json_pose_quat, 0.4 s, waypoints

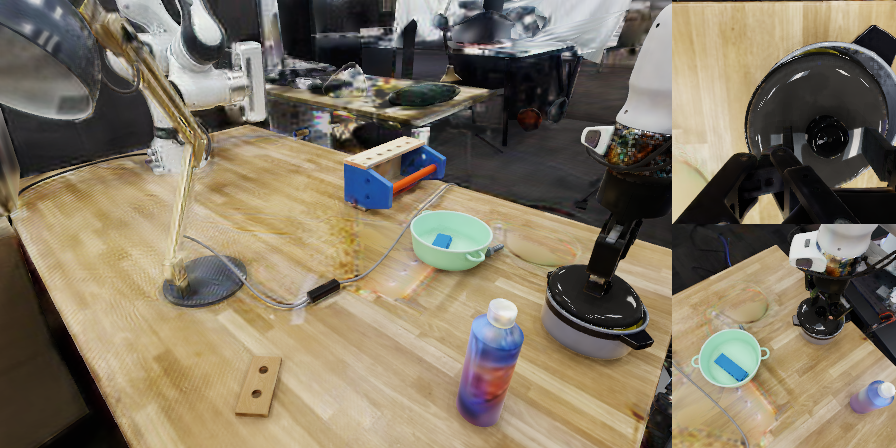R 326 45 93, 0 0 -100, -12 99 0, 54. Camera 217 588 428, 70 -52 -49, -61 -79 -2
{"arm": {"position": [0.326, 0.045, 0.093], "rotation": [0.000, 0.062, -0.998, 0.002], "gripper": 0.054}}

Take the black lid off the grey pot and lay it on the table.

{"arm": {"position": [0.325, 0.045, 0.094], "rotation": [-0.001, 0.064, -0.998, 0.001], "gripper": 0.010}}
